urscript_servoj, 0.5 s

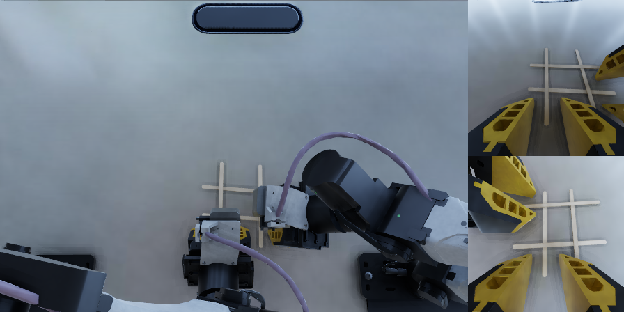R joints 56 65 14 -4 -18 -25, 91 -79 13, 5 62 -78, 100 -6 1, 37. L joints -102 114 60 -48 -50 -107, 71 11 15, 78 -1 -63, -1 -100 0, 37. Camera -4 -2 699, 28 -1 -96, -1 -100 1
servoj([0.9820, 1.1390, 0.2442, -0.0693, -0.3072, -0.4291]) # right
rq_move(154) # right
servoj([-1.7743, 1.9920, 1.0397, -0.8457, -0.8644, -1.8684]) # left
rq_move(154) # left

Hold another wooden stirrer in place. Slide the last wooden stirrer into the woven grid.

servoj([0.9802, 1.1464, 0.2253, -0.0830, -0.3034, -0.4337]) # right
rq_move(152) # right
servoj([-1.7801, 1.9946, 0.9929, -0.8008, -0.7877, -1.8662]) # left
rq_move(151) # left
